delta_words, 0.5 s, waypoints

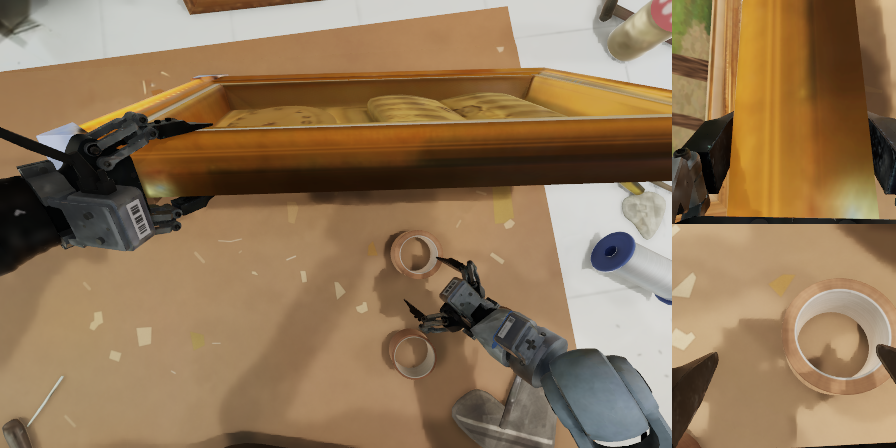R 169 616 -56, -46 80 38, 63 -1 78, 101. L -130 334 98, 62 63 46, 4 57 -82, 66. Camera 701, 1 100 8, 100 -1 0

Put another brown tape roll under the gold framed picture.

R right 27 up 11 near 131 tipaway 6 cw 9 tipleft 7 open 1 L right 0 tipaway 0 close 38
